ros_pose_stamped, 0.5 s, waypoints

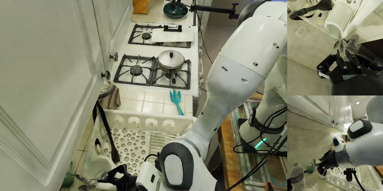R 602 378 192, 89 -8 -46, -18 85 -50, 28. Camera 447 557 852, 9 -65 -75, -99 -14 0
pose: {position: {x: 0.6020, y: 0.3782, z: 0.1925}, orientation: {x: -0.211, y: 0.827, z: -0.175, w: 0.491}}
gripper: {position: 0.0275}

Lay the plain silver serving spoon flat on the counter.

pose: {position: {x: 0.6108, y: 0.3879, z: 0.1854}, orientation: {x: -0.218, y: 0.820, z: -0.174, w: 0.500}}
